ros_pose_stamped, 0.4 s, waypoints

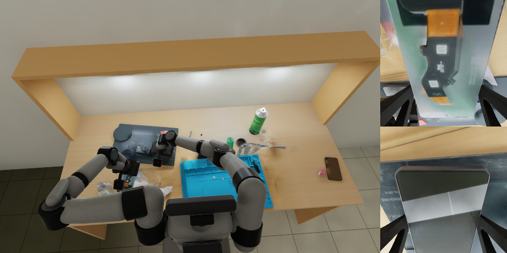R 444 156 21, 8 -3 -100, 25 97 -1, 75. L 304 315 134, 14 -2 -99, 22 98 1, 73. Camera -142 30 1174, 55 -3 -83, -7 -100 -1
right_pose: {position: {x: 0.4444, y: 0.1557, z: 0.0209}, orientation: {x: 0.124, y: 0.991, z: -0.011, w: 0.041}}
right_gripper: {position: 0.0748}
left_pose: {position: {x: 0.3044, y: 0.3150, z: 0.1341}, orientation: {x: 0.112, y: 0.991, z: -0.005, w: 0.069}}
left_gripper: {position: 0.0727}

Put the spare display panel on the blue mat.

right_pose: {position: {x: 0.4450, y: 0.1605, z: 0.0213}, orientation: {x: 0.122, y: 0.992, z: -0.007, w: 0.042}}
right_gripper: {position: 0.0900}
left_gripper: {position: 0.0620}
